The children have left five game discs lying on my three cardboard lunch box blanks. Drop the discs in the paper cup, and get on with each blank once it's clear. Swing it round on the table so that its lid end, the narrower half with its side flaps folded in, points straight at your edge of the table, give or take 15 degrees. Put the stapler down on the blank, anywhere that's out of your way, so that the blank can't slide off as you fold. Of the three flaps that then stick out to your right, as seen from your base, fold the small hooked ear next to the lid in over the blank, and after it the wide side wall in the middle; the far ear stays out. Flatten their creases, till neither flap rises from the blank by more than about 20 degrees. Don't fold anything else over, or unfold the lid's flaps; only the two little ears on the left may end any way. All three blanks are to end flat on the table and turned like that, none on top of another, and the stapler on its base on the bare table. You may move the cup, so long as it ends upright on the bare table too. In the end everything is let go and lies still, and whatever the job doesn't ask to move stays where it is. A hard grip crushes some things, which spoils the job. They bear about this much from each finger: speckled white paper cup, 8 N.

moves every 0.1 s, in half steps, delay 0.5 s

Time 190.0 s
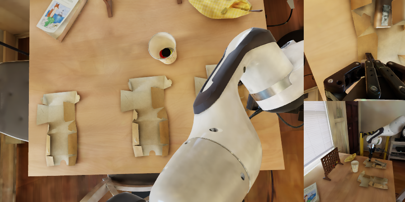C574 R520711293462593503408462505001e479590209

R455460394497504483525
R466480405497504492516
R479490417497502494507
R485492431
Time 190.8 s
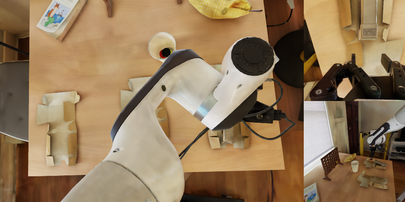C574 R513696283497600500400497505056e458567201

R486488457
R489488462
R491488466
R492488468
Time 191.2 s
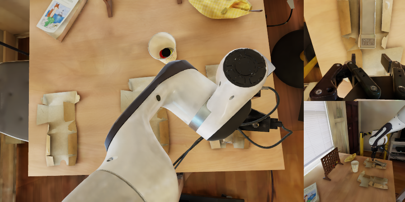C574 R512696280500600500400500505056e456565199

R494490469
R494492472
R494494478
R495496487
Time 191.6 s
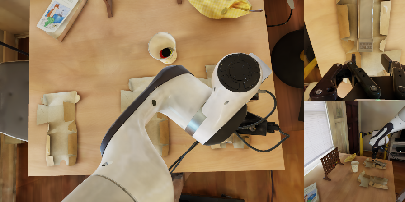C574 R511696278501600500400501505056e456564197

R497500494
hold
R502504504
R503504506
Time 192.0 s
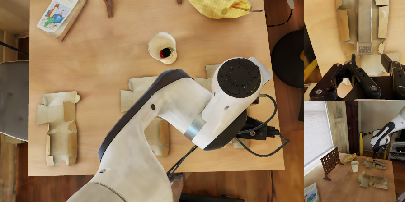C574 R511695276500600500400500506056e455562196

R504502504
R504504504
R504504504
R504504504
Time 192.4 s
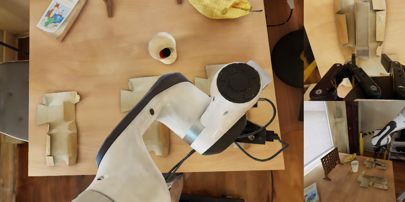C574 R510694274500600500400500506056e455561194

R504504504
R504504504
R504504504
R504502504
R504502504
R503500503
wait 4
R501506476
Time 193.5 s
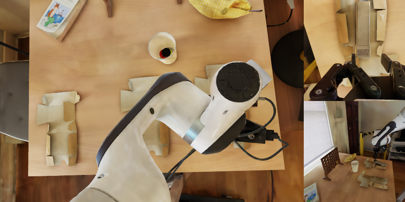C574 R510695274500600500400500506056e455561195

R503510456
R504518438
R501522426500498500500
R495528435
R489530448
R486534468504498504500
R484538482506498506500
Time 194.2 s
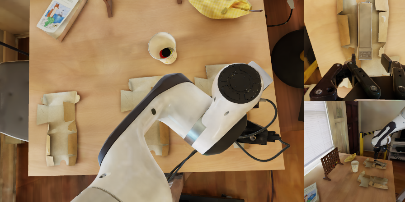C574 R512696272501600499400501506056e455561195

R486528492507500504500
R489520495506500503500
R489510497
R487504499
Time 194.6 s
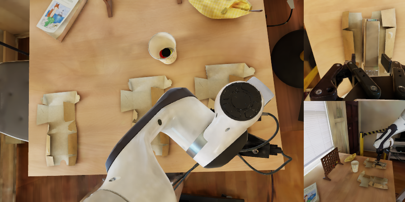C574 R513702263502600497400502505056e456561195

R487502499504502504460
R487502499504502504460
R490500496503502503460
R493498496503500503460
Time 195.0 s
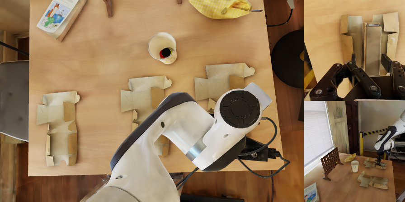C574 R513705262502600498400502504056e457562196

R494496497501500501466
R496494499501500501470
R496494499501500501470
R496496499501500501470
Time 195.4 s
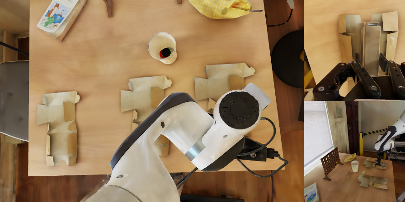C574 R512706263501600499400501505034e457562196

R496496499
R497496500
hold
R501496501
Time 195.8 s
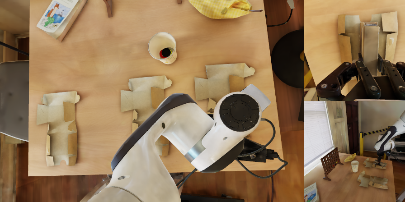C574 R512706263501600500400501505031e457562196

R503468503
R503438503
R486416495
R466402481
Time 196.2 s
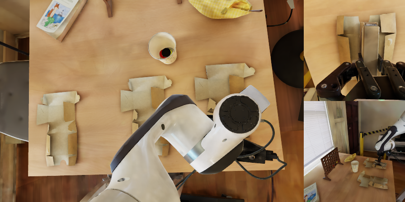C574 R511706262500600500400500505031e457561195

R434424468494502500490
R410452459493502502490
R400478455492502500490
R401494453493504499490
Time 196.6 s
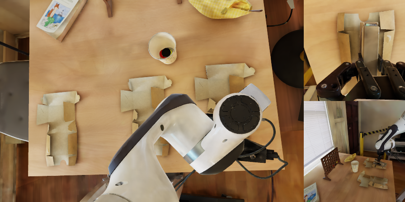C574 R512701264500600502400500504031e457559191

R407500456494504497490
R414500460496504496490
R436526469498504496490
R454550476
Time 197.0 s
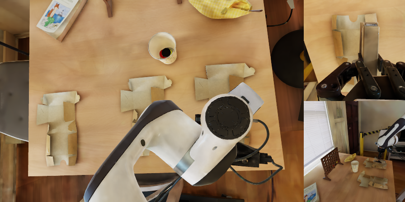C574 R503692262499600503400499503031e455552184

R473568482498504496490
R488568492498504496490
R501562501
R512554508
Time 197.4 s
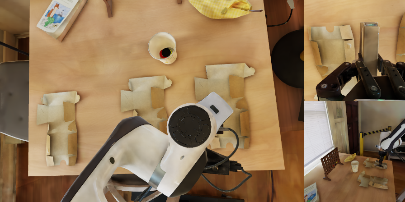C574 R488693256498600500400498503031e451549178

R516550509
R517536511
R516526512
R515516517
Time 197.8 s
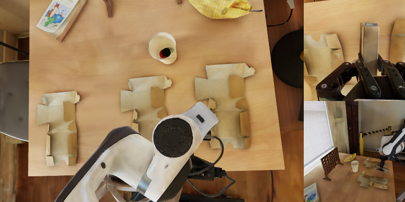C574 R481701252498600501400498505031e449550180

R513510518
R513510518499500499526
R512510517499500499526
R510510512497500497526
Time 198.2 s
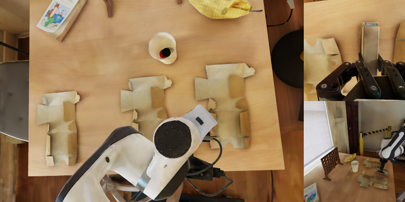C574 R481705251499600500400499505031e449552184

R507510507497500497518
R503510500496500499509
R500506497
R498502496
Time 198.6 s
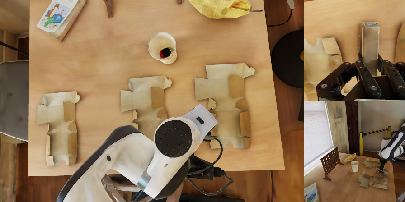C574 R482706253500600501400499505038e449553185

R496498496
R496496496
R497496497
R497496497
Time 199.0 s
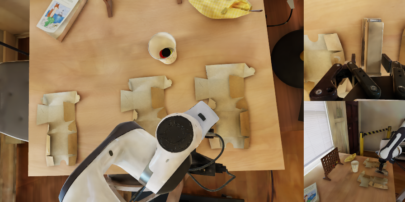C574 R483707254501600500400501504057e449554187

R497496497
R499466499
R499438499
R499412499
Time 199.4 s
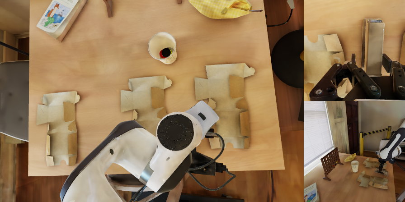C574 R483708254500600499400500504057e448555187

R494396497
R491390495
R490392490
R490394488
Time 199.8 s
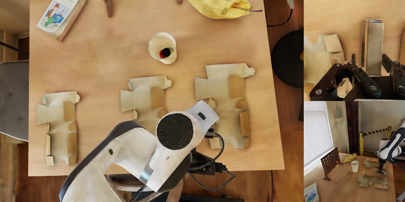C574 R483706254501600498400501504057e448553185

R488398486
R488428486
R487456488
R488482489
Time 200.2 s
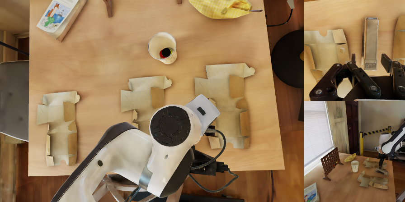C574 R484691255502600498400502504057e450548176

R490498490
R491502492
R493500493
R496498496
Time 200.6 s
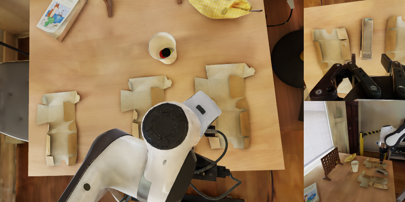C574 R484680255501600498400501505057e453544166

R499496499
hold
hold
hold
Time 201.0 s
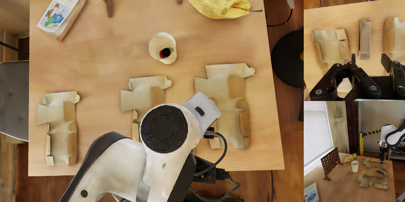C574 R483679254500600498400501505057e454543164

hold
R500502503
R500504503
R500502503
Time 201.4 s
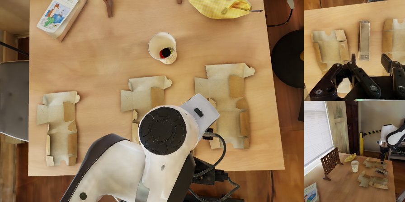C574 R483678253500600498400500505057e454543163

hold
hold
hold
hold
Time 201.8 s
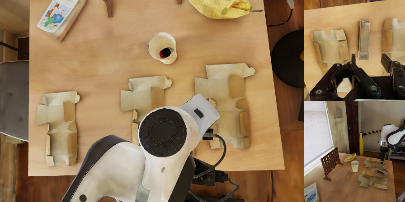C574 R483678253500600499400500505057e454543162

hold
hold
hold
hold
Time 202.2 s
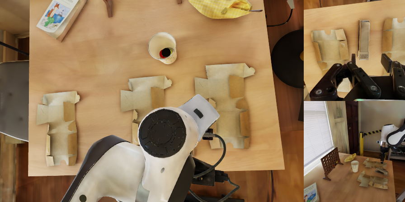C574 R483678253500600499400500505057e454543162

hold
hold
hold
hold
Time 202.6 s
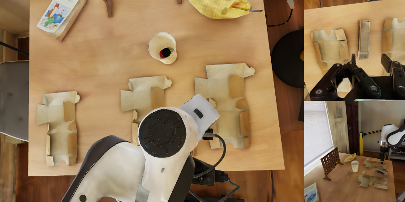C574 R483678253500600499400500505057e454543162

hold
hold
hold
hold
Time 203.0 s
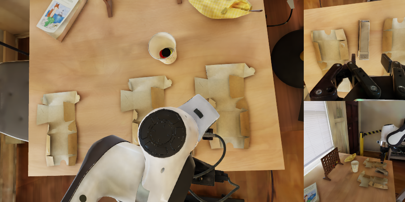C574 R483678253500600499400500505057e454543162

done
